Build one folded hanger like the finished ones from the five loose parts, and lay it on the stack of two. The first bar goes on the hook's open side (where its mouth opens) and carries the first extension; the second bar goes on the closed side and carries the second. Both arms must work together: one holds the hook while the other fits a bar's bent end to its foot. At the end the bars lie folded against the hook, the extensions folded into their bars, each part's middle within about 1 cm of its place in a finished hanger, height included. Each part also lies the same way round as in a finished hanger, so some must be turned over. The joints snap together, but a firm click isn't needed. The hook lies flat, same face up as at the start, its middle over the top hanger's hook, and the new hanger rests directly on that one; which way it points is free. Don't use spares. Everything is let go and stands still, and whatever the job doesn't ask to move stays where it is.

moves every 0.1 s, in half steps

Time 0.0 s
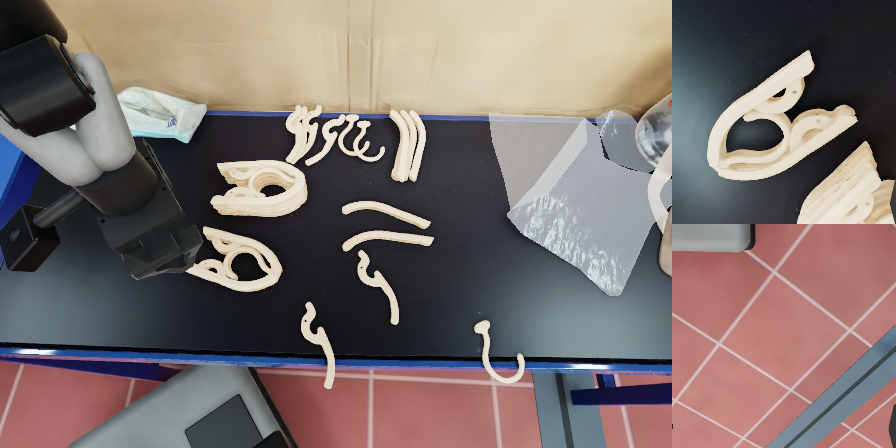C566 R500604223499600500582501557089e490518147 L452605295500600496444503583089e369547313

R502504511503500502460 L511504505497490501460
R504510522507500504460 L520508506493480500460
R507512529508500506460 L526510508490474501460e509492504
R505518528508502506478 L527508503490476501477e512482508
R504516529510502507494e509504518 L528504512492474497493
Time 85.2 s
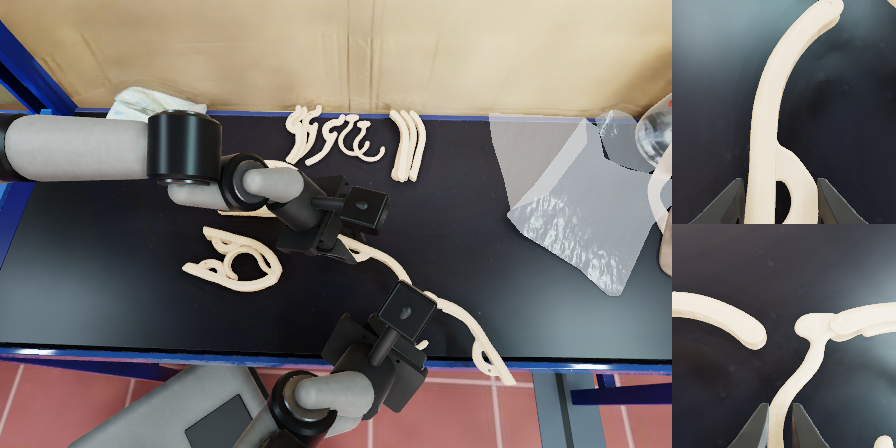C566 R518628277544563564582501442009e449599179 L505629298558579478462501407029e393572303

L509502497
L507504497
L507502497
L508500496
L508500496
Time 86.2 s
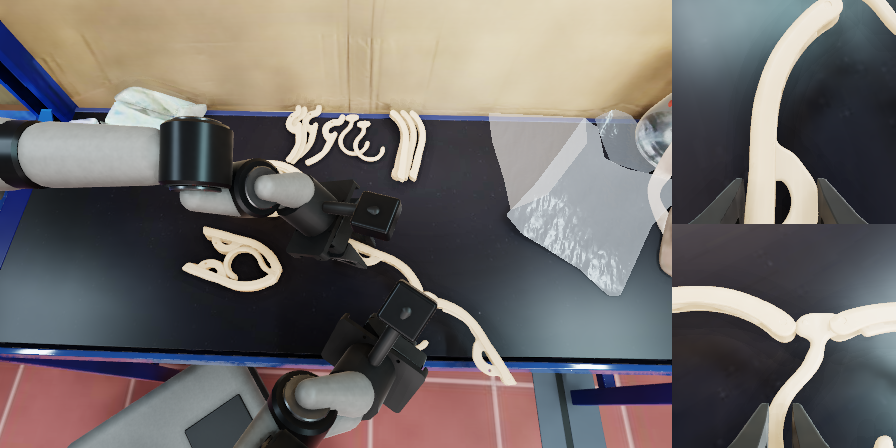C566 R518628277544563564582501442009e449599179 L508630297558578478462502407029e396573302

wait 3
L503500495
L506500494
L507498493
L508496491
L508496491
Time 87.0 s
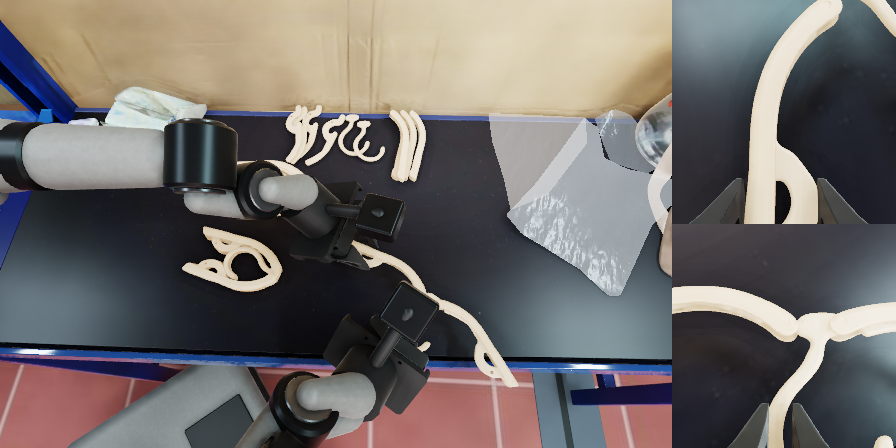C566 R519628276545563563581501442009e449599179 L509630296558579478463502407029e397573301

L509496489
R496500502 L507496490
R496500502 L508496488
R495500504 L509496487
R495500504 L512496486
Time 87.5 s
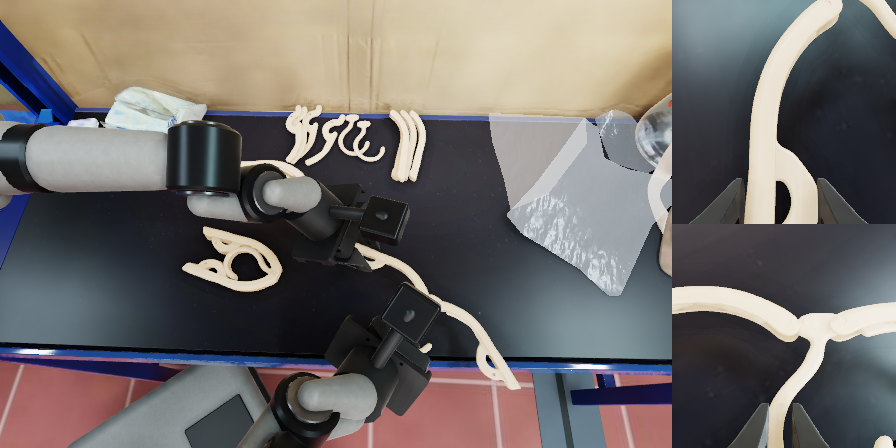C566 R519628276545563563581500441009e449599179 L509630296557579479463502407029e398573301

R494500506 L513494485
R491500506 L510494485
R491500506 L510494485
R491500506 L510494485
R492500504 L512494486
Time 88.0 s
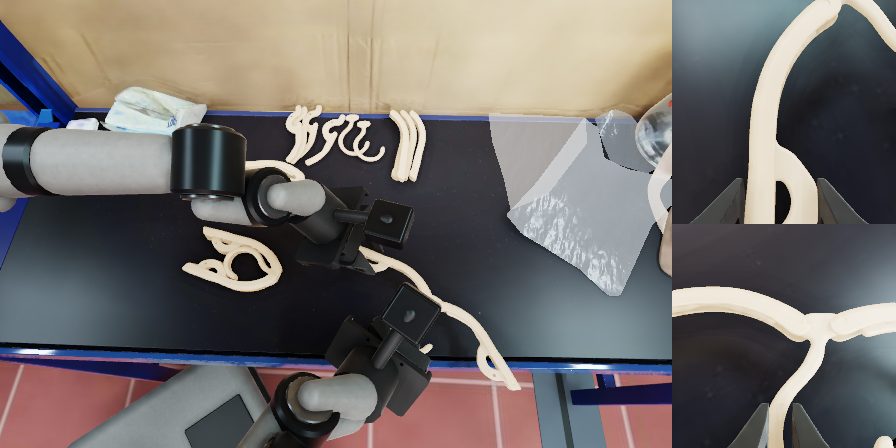C566 R519628276546563563581500441009e449599179 L510630295557579479463501407029e399573301

R492500504 L513494485
R492500504 L513492485
R491500506 L512492486
R491500506 L511492488
R490500508 L509492487
R490498508 L509490487
R490498508 L511490488
R490500508 L509490487
R490500508 L509490487
R490500508 L511490488
R490500508 L502494497
R490500508 L495498504
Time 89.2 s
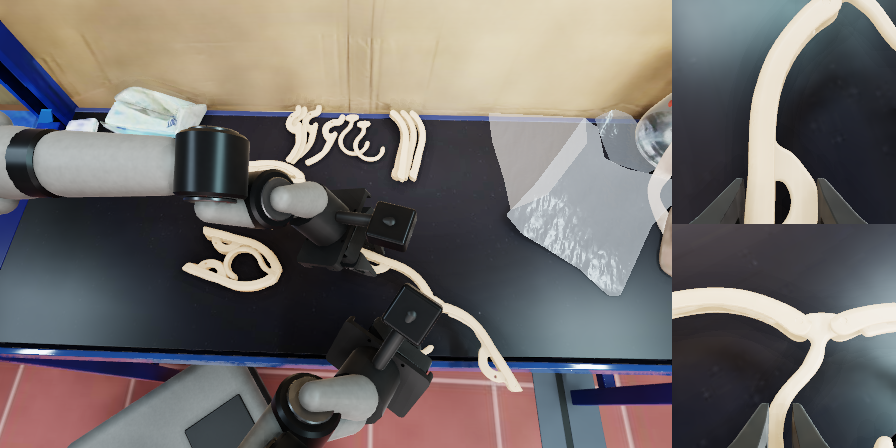C566 R519628276546563563581500441009e449599179 L510630294557580479463502407029e400574300

R490500508 L488502514
R491500506 L488502514
R496500502499498502514 L494498508
R499500502500500500511e491502506 L499496504
R500500500500500500509e491502506 L501496503
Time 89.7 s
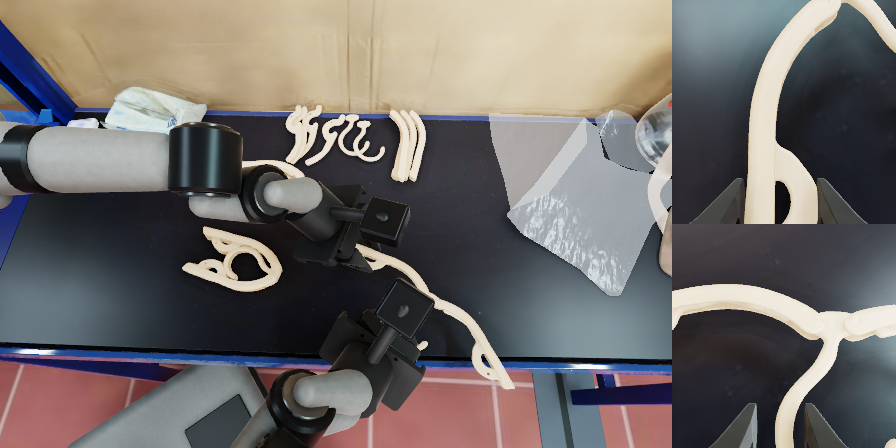C566 R517629278543563564582502443019e449599180 L510630296558579478462502407028e398573301

R506498494 L501498503
R509498494
R507500493
R506488494
R505476496
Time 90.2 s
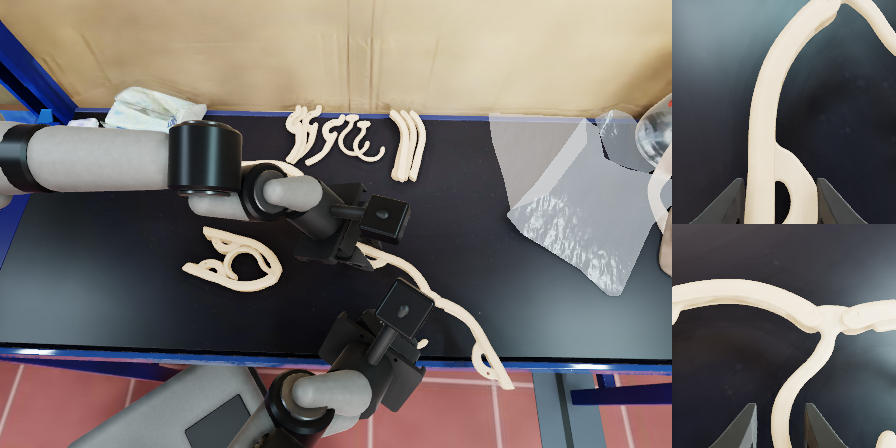C566 R517627277544564564582502442019e449599180 L510630296558578478463502407028e398573301

R506470499
R506478502500490500481 L486500500
R505484503499480497481 L474500499500498500490
R509486501498476496494 L466502504
R508494498497486498500 L478504504
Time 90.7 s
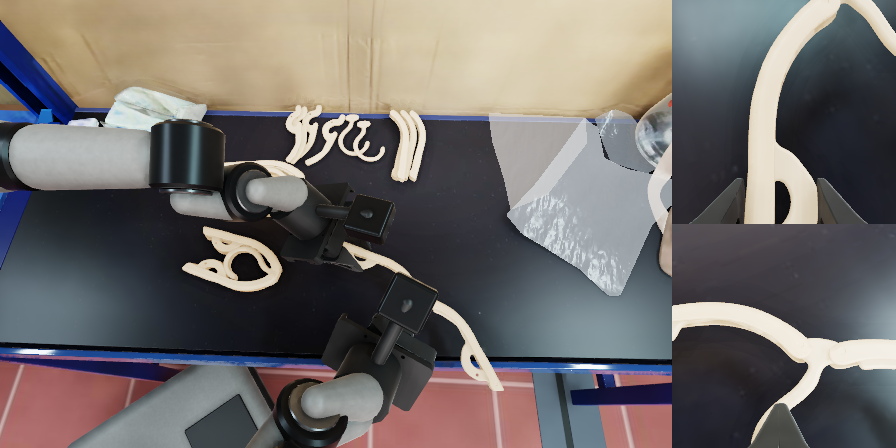C566 R517624278536564568588501453000e455597177 L506629296559578478463501407028e394573302

R509492501499484497500 L478504507502496504490
R508494503498476499500 L477500506503494502490
R512494501497476498500 L472502505
R517492504498476496500 L467506507501496503490
R513494506498472499500 L467504507501496503490
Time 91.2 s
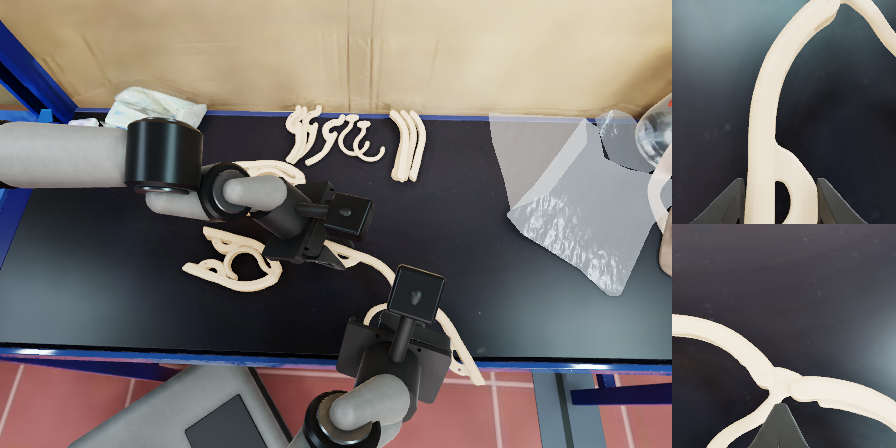C566 R518622279521565573596501472000e465592173 L500629296559578479465502406028e388573302

R512498503497476498500 L474502507
R514494507498474496500 L472504505502494504490
R511496512497466498500 L469504506502494504490
R510500507497476498500 L479504503
R516496508498478496500 L479506505501496503490
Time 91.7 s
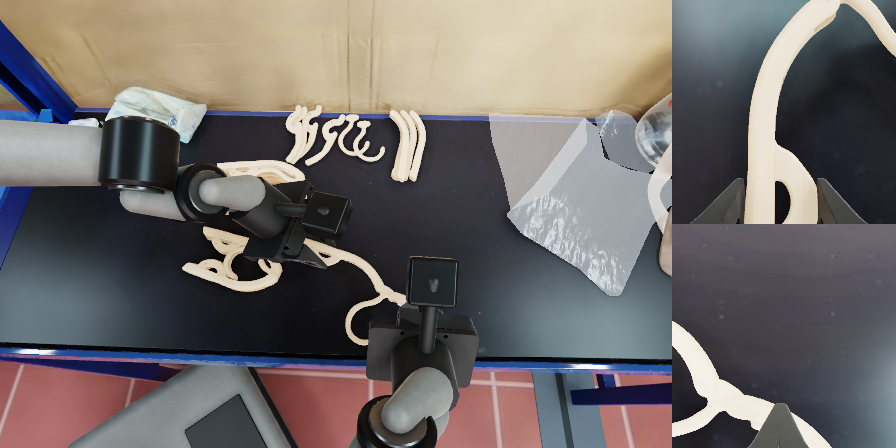C566 R520621281505566575600499494000e476584171 L494629297558579481467501406028e383572303

R511498512498468499500 L477502506501494503490
R519500511497462498500 L472502505502494504490
R525496512496462495500 L472504505502494504490
R517500514495462497500 L475504505502494504490
R515502513497462498500 L478504504502494504490
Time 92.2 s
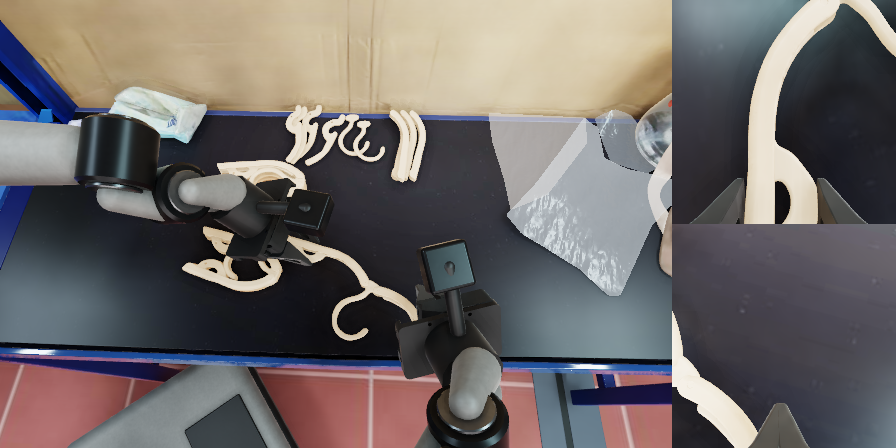C566 R523622284481568571596499527000e486575174 L489629298558580484471502404028e379572302

R514500514498462496500 L482504502
R510500517498462496500 L483504503501496503490
R507500514498462499500 L487502506501494503490
R507504514498462499500 L488502504502494504490
R505506511498462499500 L492502502503494502490
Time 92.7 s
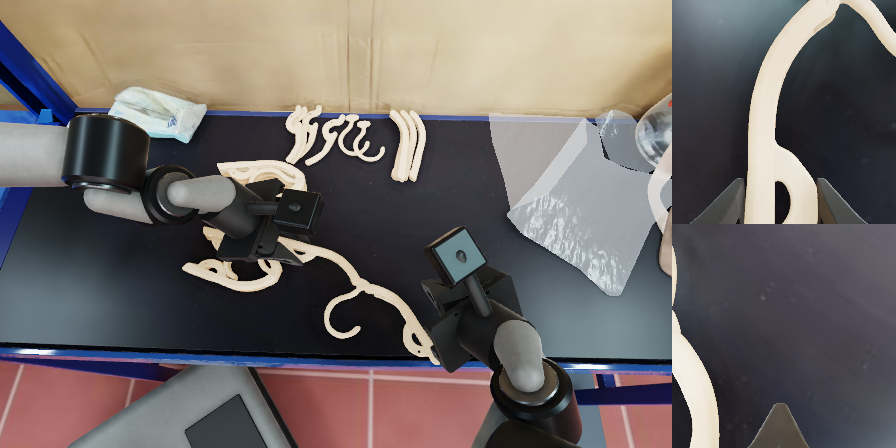C566 R525624286459570559582500557000e491568185 L486629298557581486474501403028e377572302

R503506509499462497500 L494502501502494501490
R506510509499478497500 L496502502e502490508
R503518509501494498500 Le505486511
R497524508 L499502504
R499532502 L500500507
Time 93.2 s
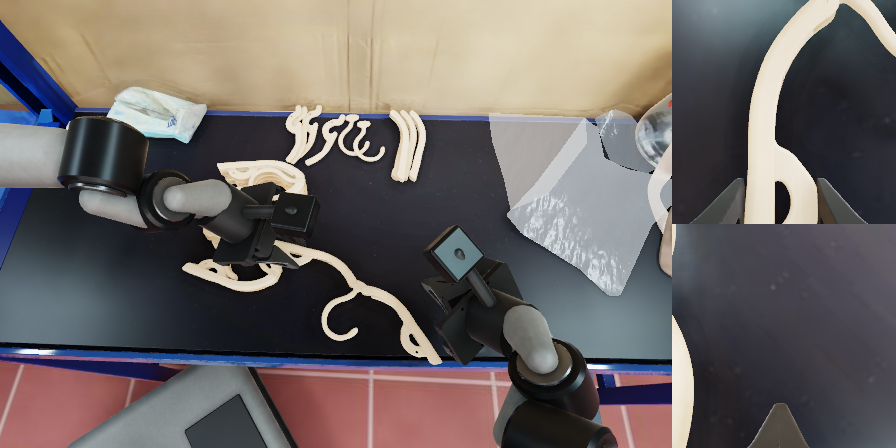C566 R525628287453571552573499568000e492566194 L485629297557581486476500403028e376571302

R500534500 L499502504
R493518493
R486506486500504500500
R486500478
R490508469 Le503488509
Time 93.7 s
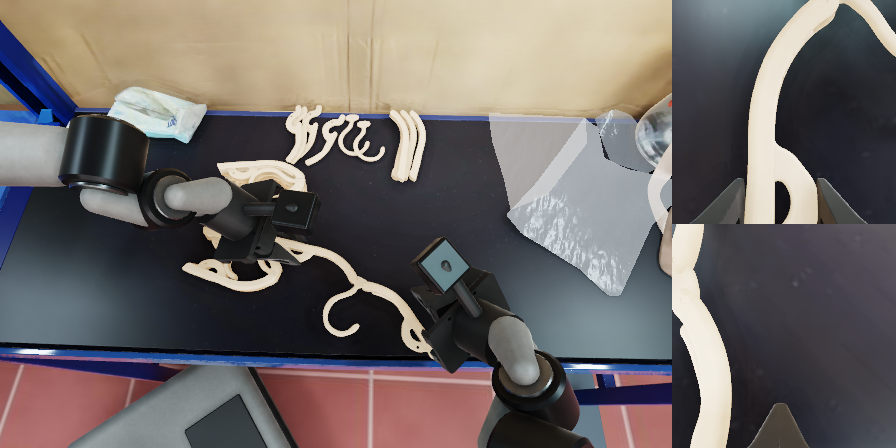C566 R522630285452570553574499568000e491568190 L485629298557581488477502403028e377571303

R488510468498506499500 Le505486511
R485508473
R485506473
R486506471501504498500
R492506480
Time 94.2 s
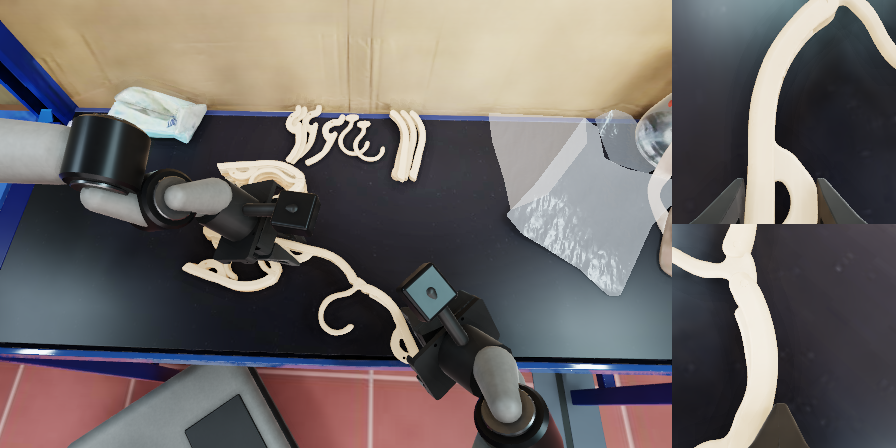C566 R519631279454570554575498566000e490570180 L485629298557581488477501403028e377570304

R486508481500504500500
R481506482500506500500
R475504481500506500500
R476506479500506500500 Le504488508
R484506484 Le506488509
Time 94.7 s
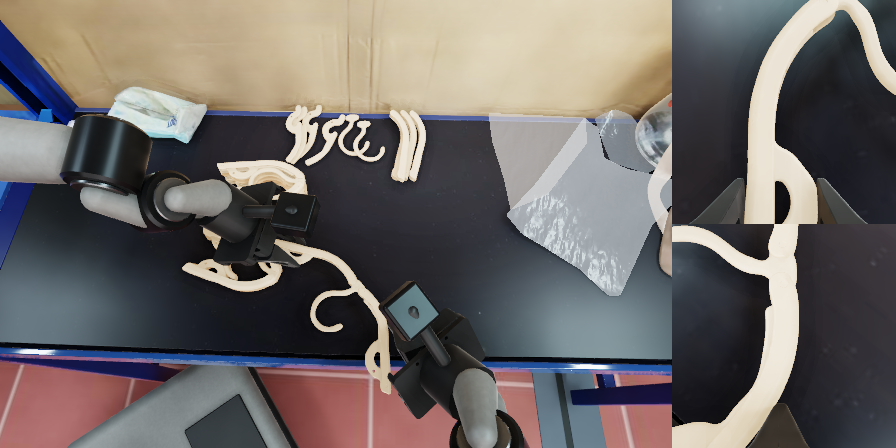C566 R514631274456570556578498563000e489570172 L485630298557581487477501403028e377569304

R482506488500504500500e500492478 L501496503
R475504490498506499500e500492476
R472502488498506499500
R475500490501506498500
R480506491
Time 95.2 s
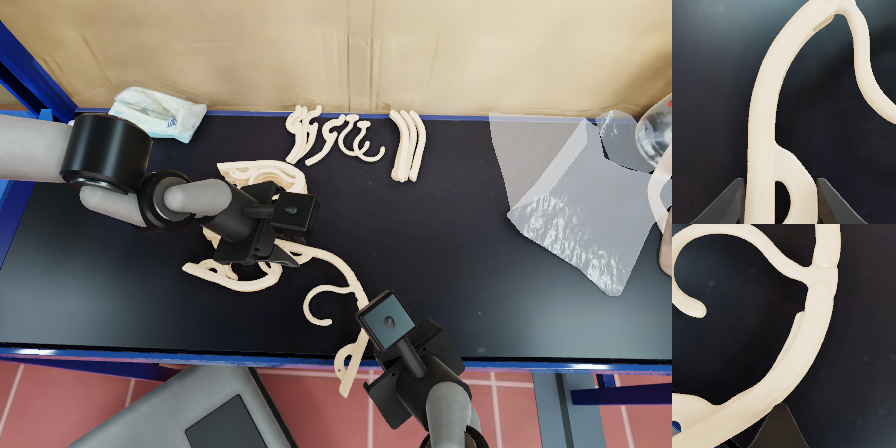C566 R508631272459571558580498560000e488569167 L485629298557581487477501403028e377568305

R477506494500504500500
R477504499500506500500
R468504500500506500500
R467504499500506500500 Le504488508
R477504499 Le504488508
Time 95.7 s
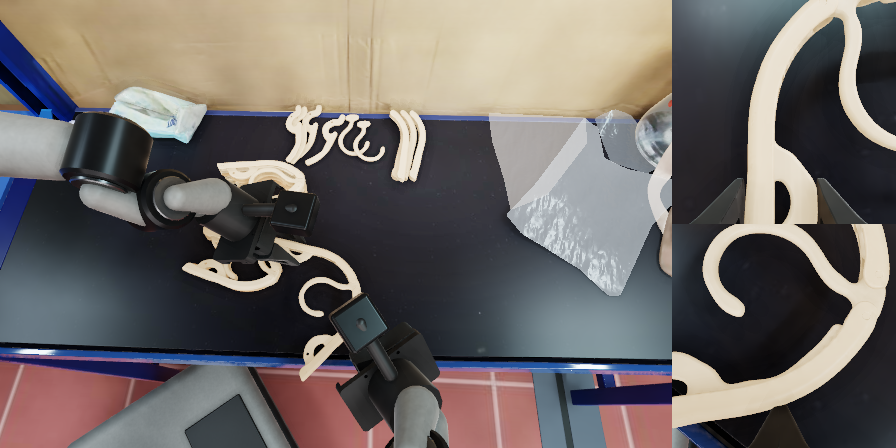C566 R502631272461571559582499557000e486570163 L485629298557581488477502403028e377567305

R479504503500504500500
R478504507500506500500
R469502510502506501500
R471502512
R478502507500504500500
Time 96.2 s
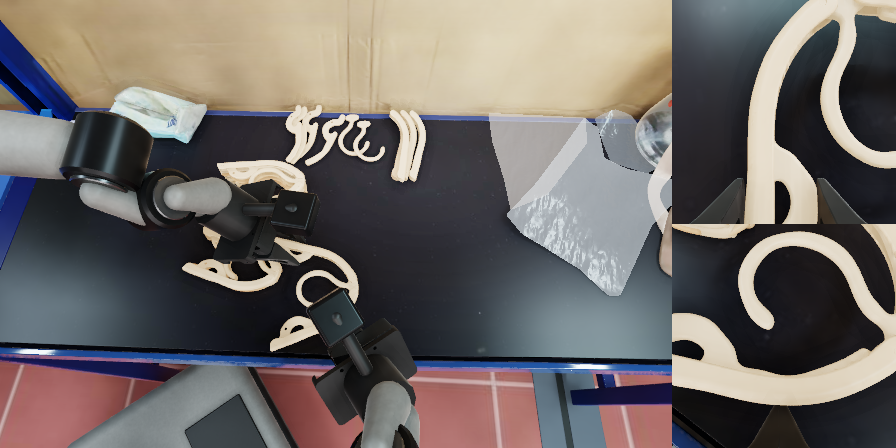C566 R497631273463570560584499554000e485571163 L485629298557581488477502403028e377566306

R484502509
R484502513501506498500
R483504515
R482500517503504499500
R486498514 Le506490506
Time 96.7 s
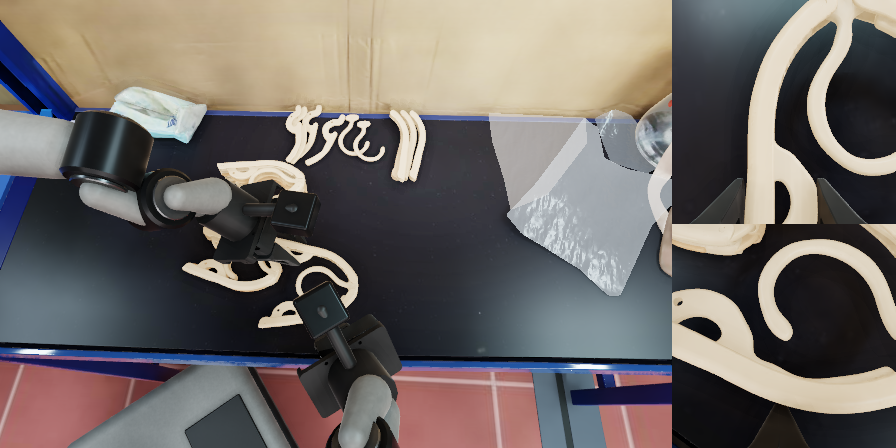C566 R493632275464571561586500551000e484572163 L485629298557581487477501403028e378566306

R487498515501504498500 Le506488506
R491498513
R491496513
R494498513503504499500
R493498514
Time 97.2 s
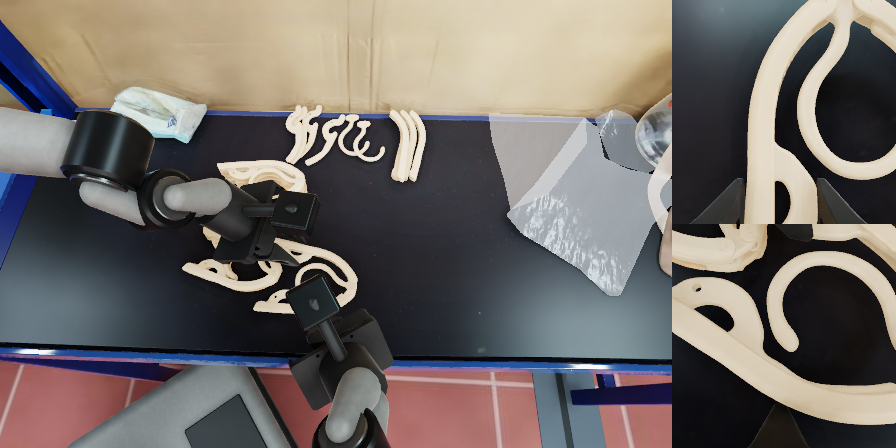C566 R491632277466571562587500549000e483574164 L485629298557581487477501403028e378565307

R493498514
R494498513501504498500
R494498513
R494498513
R494498513501504498500
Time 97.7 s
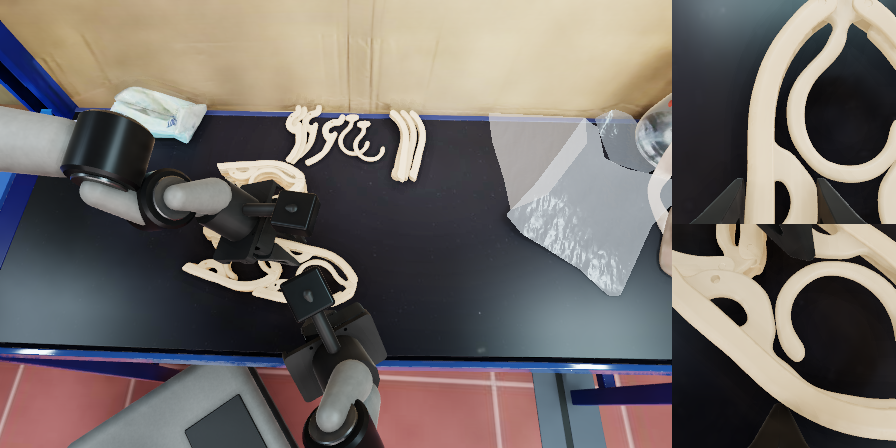C566 R490632279467571562588500547000e483575165 L485629298557581488477501403028e378565307

R498498513
R498498513
R500498514
R503500514
R505502511 Le506490506
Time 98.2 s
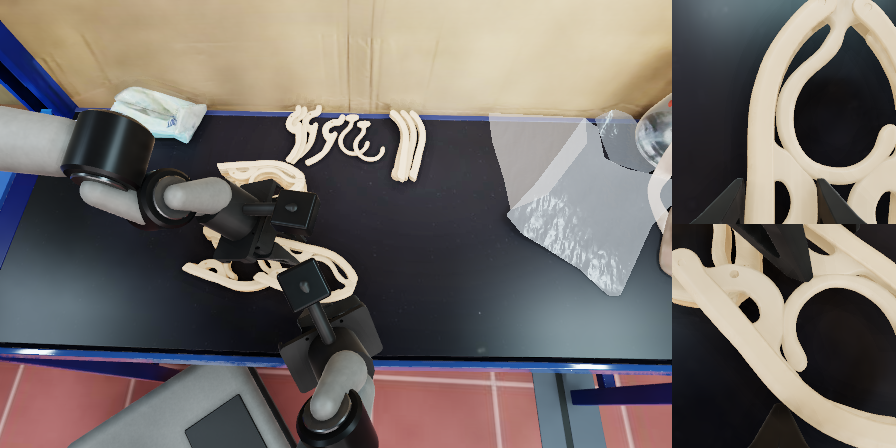C566 R489632281467570563589500546000e482576167 L485629298557581488477502403028e378564307

R504500508 Le506490506
R506498506
R507498504
R507498504
R505498503
R505498503
R505498503
R505500503
R503500502
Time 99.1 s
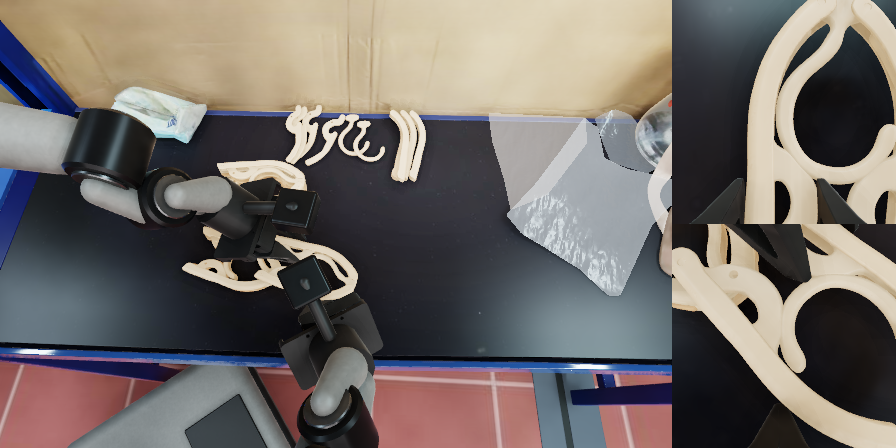C566 R489632282467571563589500546000e483576168 L485629299557581488477502403028e378563308

L499502497
hold
L499502497
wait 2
R505496489 L497498498
R507494478 L494496498
R511492469 L493494500
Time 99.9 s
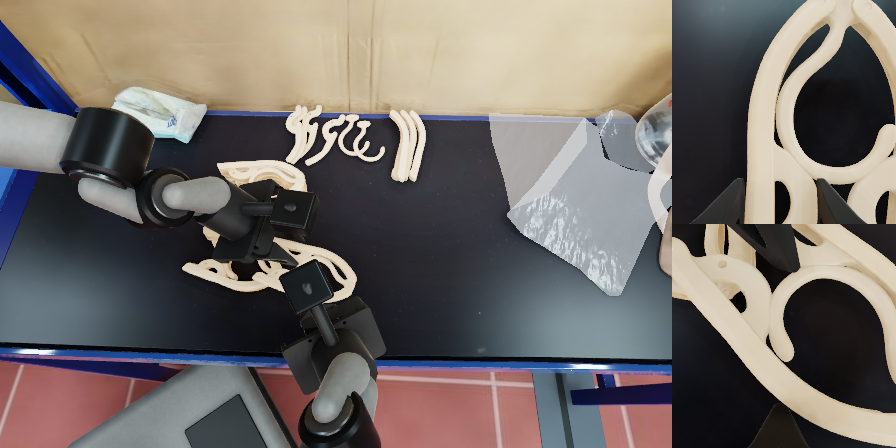C566 R491631280469571563589499545000e483575166 L485629298556581487476501403028e378563308

R508494467 L494494506
R498498477 L496496509
R498498477 L492492512
R500490476 L484492513
R506486470 L478492514
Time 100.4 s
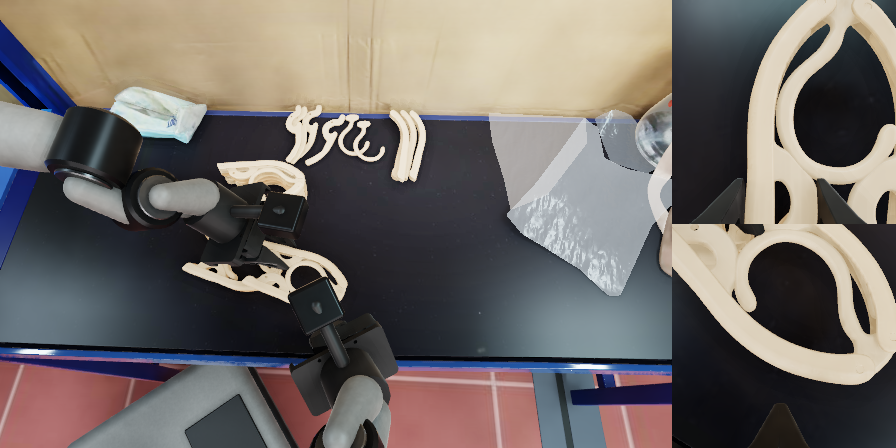C566 R494629275470571563589498545000e484572161 L481628296556582485475499403028e375560309

R504488469 L478494519e483468510
R501490469 L478492519e485464512
R501490469 L476492518
R500490468 L481488521506500499490
R495494475 L491490518
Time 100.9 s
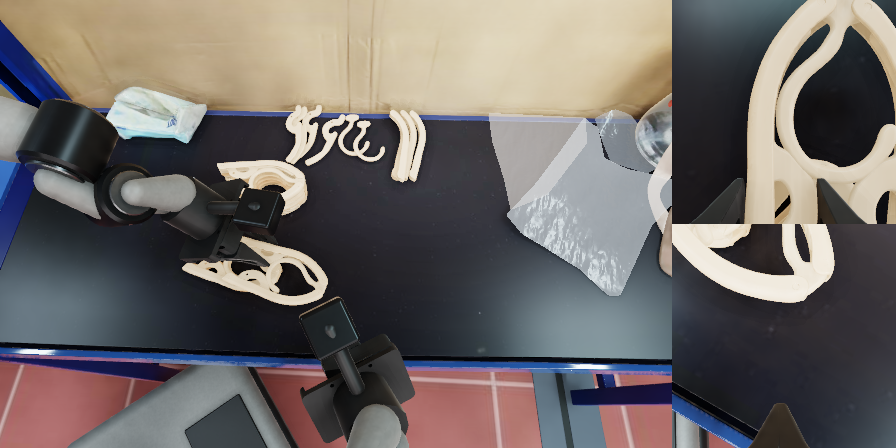C566 R497625269471571564590497544000e485568156 L475627298556582485475499403028e371553311

R495494475499496504500 L485494519
R496490473499496504500 L479494513
R500490468499496504500 L473494515
R498490467498496506500 L472496520e487452508
R495492468498496506500 L472494520e489448509
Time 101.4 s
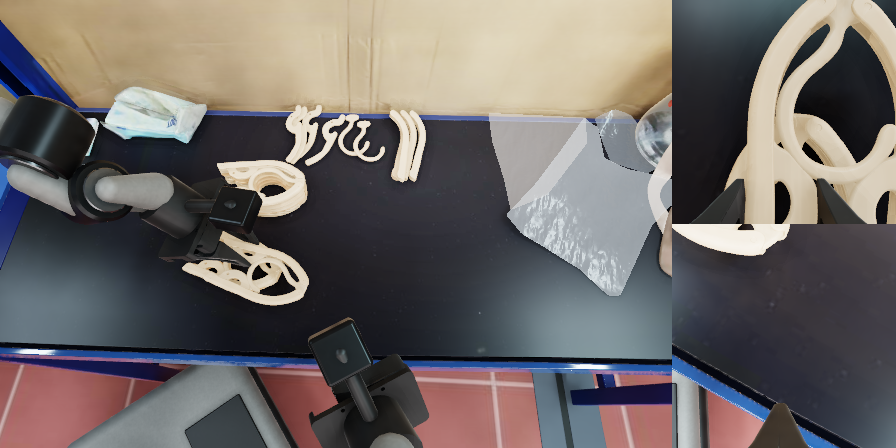C566 R500622264471571564590497544000e485564151 L469628297555581483475497403028e368547312

R495492472497496505500 L477494523
R495492475497498505500 L484492530508498496490
R494492477498498506500 L484496520
R497494476 L482500517
R494496477 L481502514
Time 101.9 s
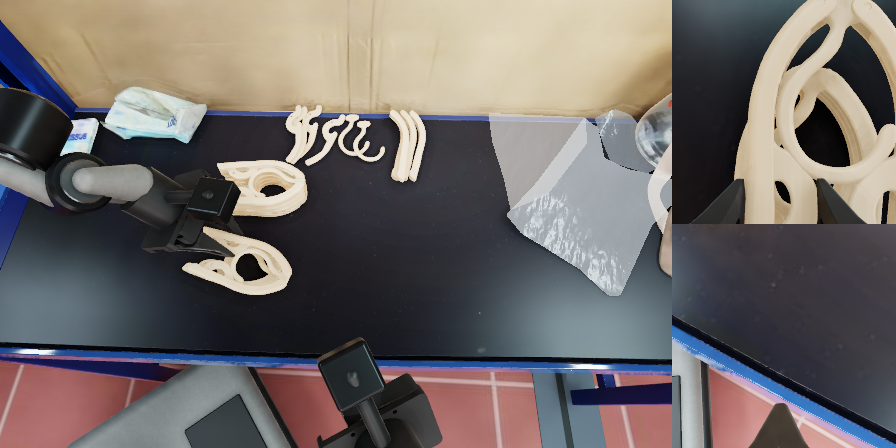C566 R502620260471571564590497544000e486560148 L464627301557581485475499403028e366539312

R492496480 L485500512
R492494483 L485502512503502499490
R491496484 L489502509e503476502
R490498486e504480493 L492504512e506482502
R489498488e504480493 L500500524507500497490
